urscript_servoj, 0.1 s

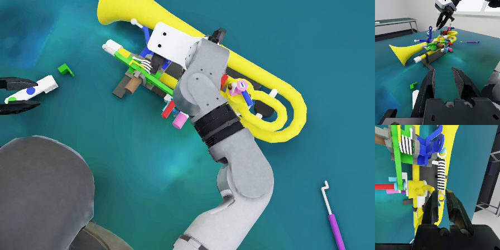R joints -91 -32 57 16 2 54 58, 407 -23 187, 49 27 -83, 87 -7 50, 12. L joints 64 92 33 -9 -79 -29 -51, 223 213 180, 57 -76 -31, -80 -60 2, 32. Camera 6 -175 949, 33 14 -93, 40 -92 0
servoj([-1.5968, -0.5618, 0.9969, 0.2774, 0.0351, 0.9505, 1.0074]) # right
rq_move(217) # right
servoj([1.1193, 1.6109, 0.5757, -0.1508, -1.3772, -0.4976, -0.8856]) # left
rq_move(155) # left

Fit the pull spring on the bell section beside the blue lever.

servoj([-1.6367, -0.5750, 1.0506, 0.2840, 0.0237, 0.9641, 1.0471]) # right
rq_move(255) # right
rq_move(157) # left
